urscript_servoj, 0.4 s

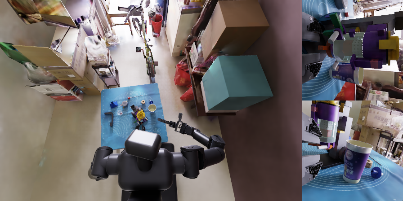R joints -16 -57 65 -90 -106 9 33, 335 -109 113, 42 87 -26, 12 -33 -94, 22. L joints 13 29 -61 -84 10 -31 52, 274 74 81, 96 -10 -24, -11 -99 -2, 23. Camera 74 -34 1341, 35 0 -94, -2 -100 -1
servoj([-0.2760, -1.0027, 1.1399, -1.5741, -1.8473, 0.1513, 0.5829]) # right
rq_move(186) # right
servoj([0.2265, 0.5061, -1.0626, -1.4715, 0.1687, -0.5394, 0.9159]) # left
rq_move(185) # left

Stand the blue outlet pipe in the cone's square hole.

servoj([-0.3877, -1.0637, 1.1075, -1.5738, -1.8821, 0.3028, 0.4910]) # right
rq_move(180) # right
servoj([0.2265, 0.5061, -1.0639, -1.4705, 0.1675, -0.5410, 0.9159]) # left
rq_move(182) # left
